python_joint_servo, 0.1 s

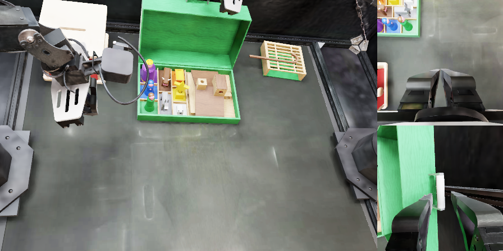R joints -33 19 -17 -12 49 -35, 356 -1 220, 46 41 -79, 87 -1 50, 25. L joints 22 -35 48 -7 57 26, 67 237 153, 0 -38 -93, -100 0 0, 0. Camera -260 191 700, 46 -21 -86, -10 -98 19
right.servo_j([-0.582, 0.340, -0.290, -0.213, 0.862, -0.619])
right.gripper.move(0.025)
left.servo_j([0.387, -0.603, 0.843, -0.129, 0.987, 0.456])
left.gripper.move(0.000)

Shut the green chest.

right.servo_j([-0.585, 0.356, -0.300, -0.212, 0.857, -0.616])
right.gripper.move(0.024)
